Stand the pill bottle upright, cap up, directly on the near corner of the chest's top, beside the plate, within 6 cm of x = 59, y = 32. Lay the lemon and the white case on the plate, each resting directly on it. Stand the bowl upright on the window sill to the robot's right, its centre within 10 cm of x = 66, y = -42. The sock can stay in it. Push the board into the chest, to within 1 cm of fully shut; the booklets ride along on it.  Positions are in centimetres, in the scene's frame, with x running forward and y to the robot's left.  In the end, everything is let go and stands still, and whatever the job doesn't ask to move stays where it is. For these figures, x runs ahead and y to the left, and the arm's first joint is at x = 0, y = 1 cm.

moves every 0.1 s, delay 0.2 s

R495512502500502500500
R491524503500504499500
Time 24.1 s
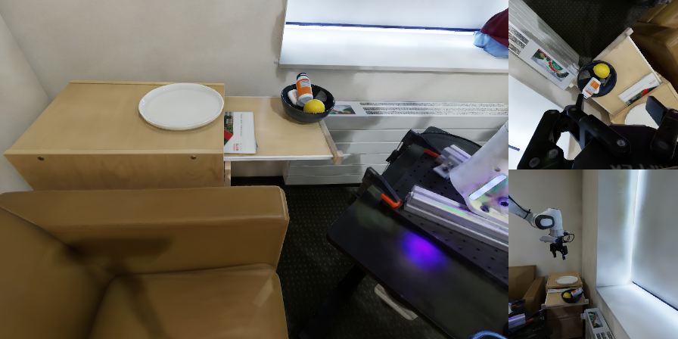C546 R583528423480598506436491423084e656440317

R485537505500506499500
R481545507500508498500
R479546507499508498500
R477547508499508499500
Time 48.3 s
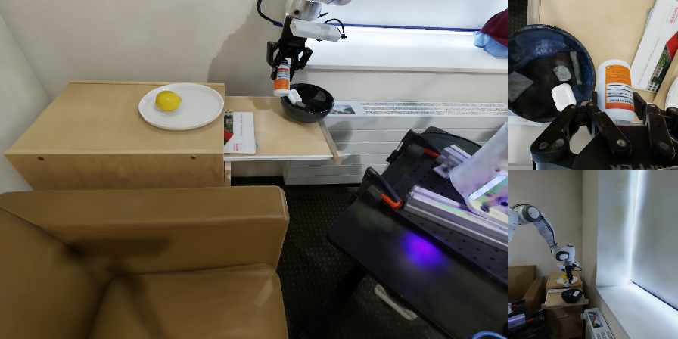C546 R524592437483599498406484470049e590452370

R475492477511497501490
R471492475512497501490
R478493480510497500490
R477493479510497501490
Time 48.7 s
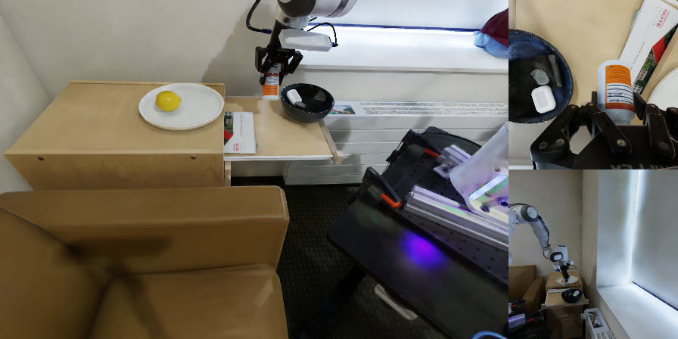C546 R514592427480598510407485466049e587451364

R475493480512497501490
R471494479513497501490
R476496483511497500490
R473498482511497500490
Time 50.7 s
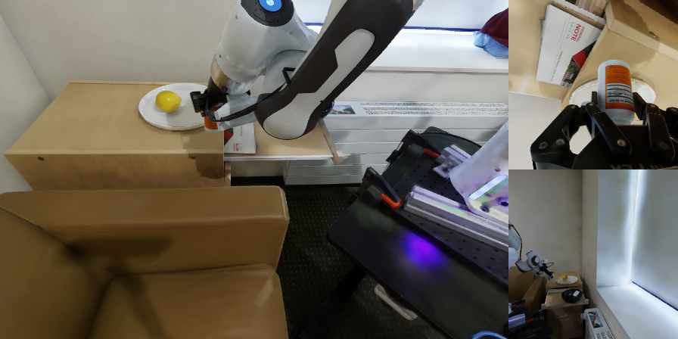C546 R478594390468580551413495452049e567472309

R478505505510498502490
R480502506508498502490
R482500507506498501490
R483499506505498501490
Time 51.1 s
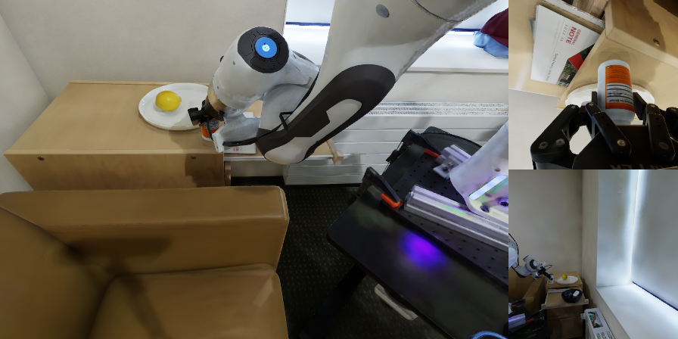C546 R476600389466574558413499450049e564484300

R484499504504499501490
R484500503504499501490
R484499502503499500490
R484497501503498500490
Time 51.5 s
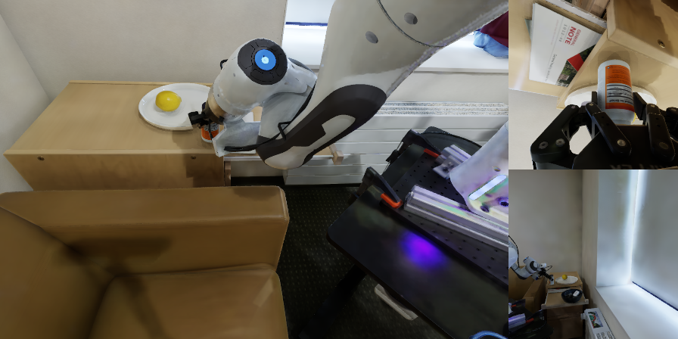C546 R476602390465573559413499450049e564487299

R485496501503498500490
R485495501503498500490
R485494500
R485494500
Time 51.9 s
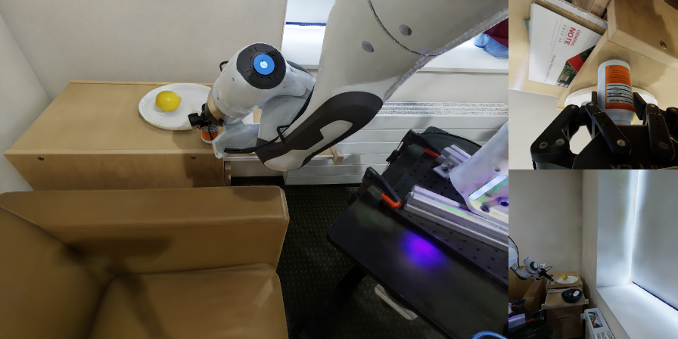C546 R475603390465572560413500450049e563489299

R487494501
R492496502
R497498502
R501499502
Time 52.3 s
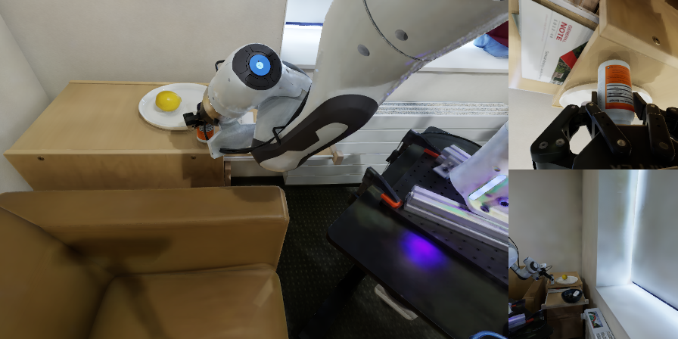C546 R472602390463571560414499449049e563490299

R503500500
R503500500
R502500500
R502499500
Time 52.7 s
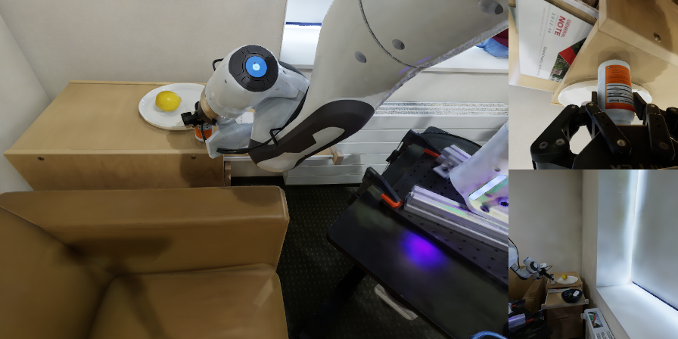C546 R471601391464570561414501449049e563491298

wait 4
R501503499
R501507499
R501508499
R501509499
R501508499
R500508499
R500507499499500501535
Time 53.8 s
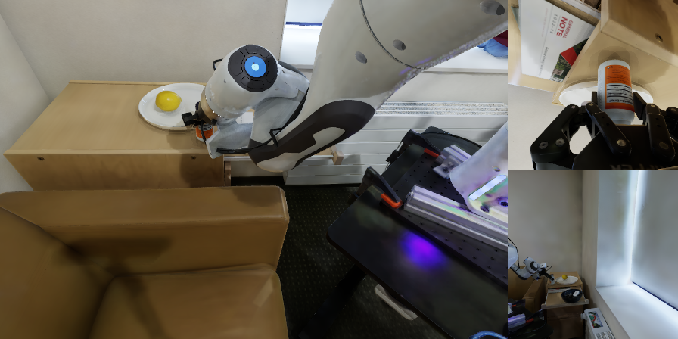C546 R472602391464571561414501449049e563491298

R500507499499500501535
R500506499499500501535
R499506500499500501527
R504495492499500501517
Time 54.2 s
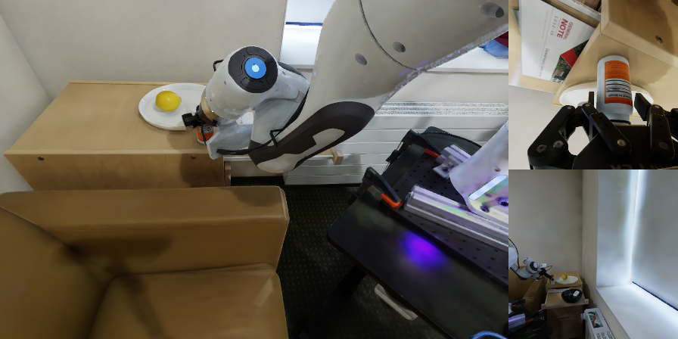C546 R472602390465571561414501449062e563492298

R508483484499500501508
R515464473499500500500
R522446463498499498500
R534436463495499495500
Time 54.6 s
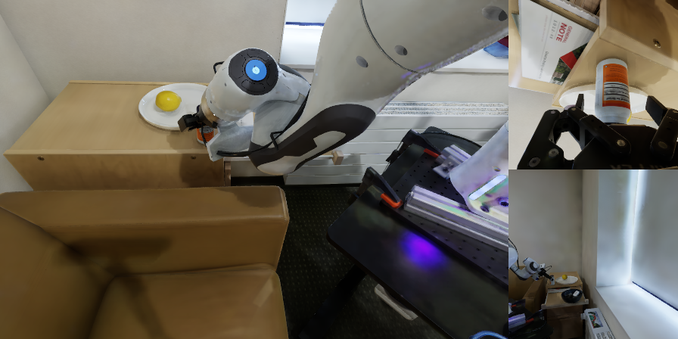C546 R472602389464571561414501449084e564490296

R544433466492499492500
R551454488490500491473
R555477507490500491473
R555496522491499492476
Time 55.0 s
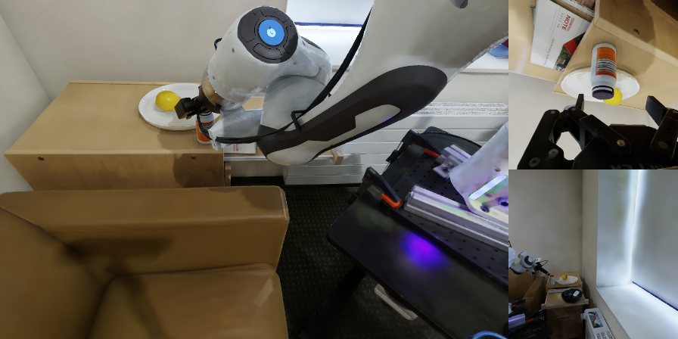C546 R476585381464571561415502447082e574479291

R541502520493498494487
R535503522494497496500
R531505521494496496500
R533507523494496496500
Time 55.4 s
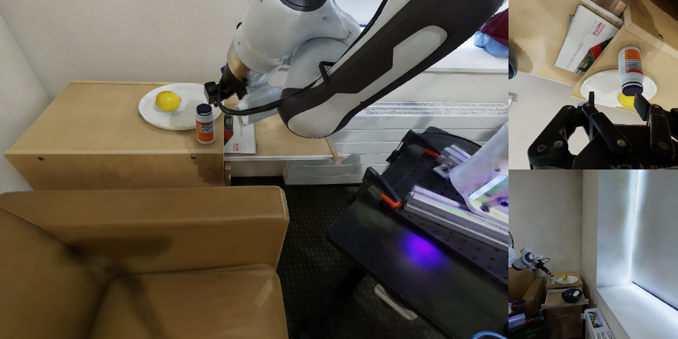C546 R490582388471577556414505449057e578466298

R526505516494497498500
R526504517494497498500
R528504517493496498500
R532505521493496497500
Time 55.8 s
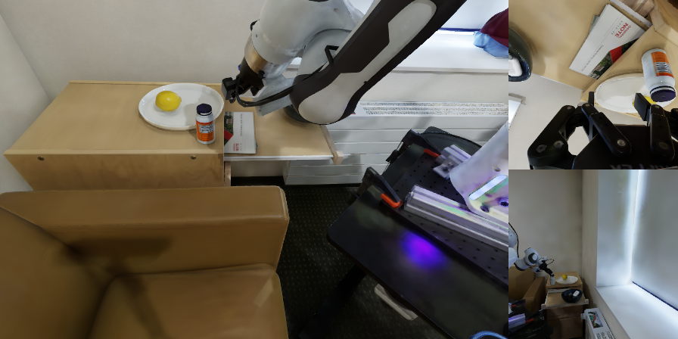C546 R497584396473579555415507448057e576463306

R525503515494496498500
R526502517494496499500
R527503517494496499500
R531505521493496498500
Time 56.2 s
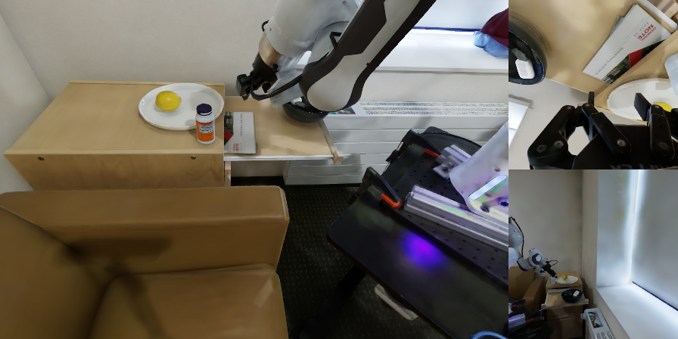C546 R506587406476582552415509447057e575459317

R525503515494496499500
R525502516494496499500
R526502517494496499500
R530504520494496498500
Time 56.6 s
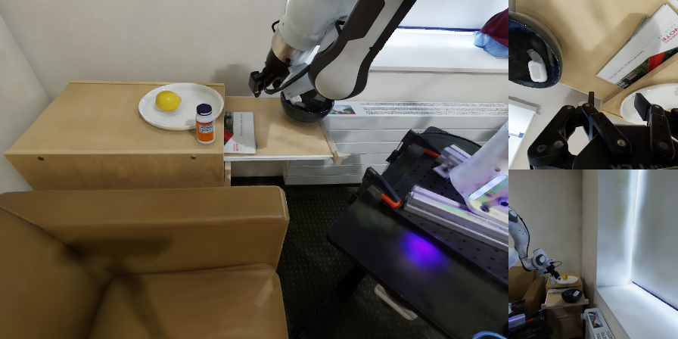C546 R514589414478585548416509446057e575456328

R524501514495496499500
R525501516496496499500
R525501516495496499500
R529504520495496499500
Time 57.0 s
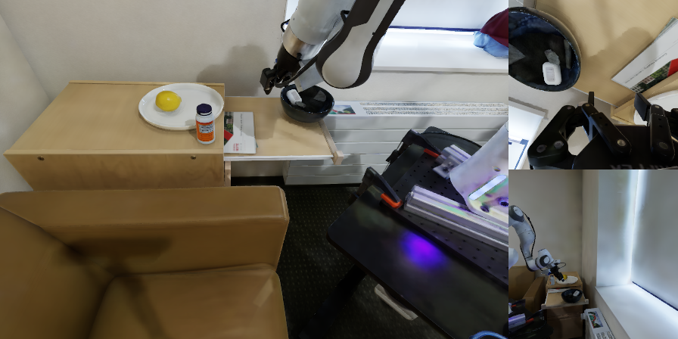C546 R521591422481587545417510445057e576454338

R523502515496496499500
R524501518496496499500
R524501518496496499500
R527503522495496498500
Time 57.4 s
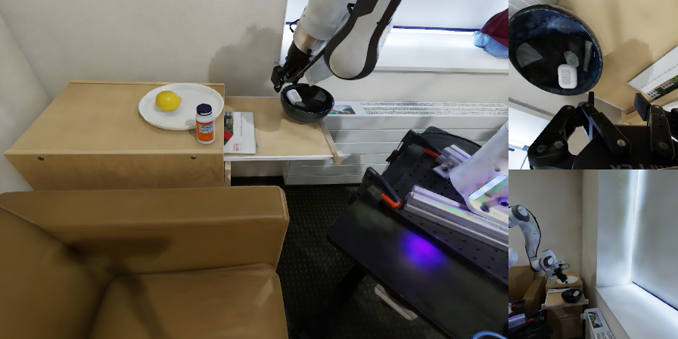C546 R529593430483589542418511444057e579453348

R521500518497497499500
R521502521497497499500
R519505521497497498500
R519508520496497498500
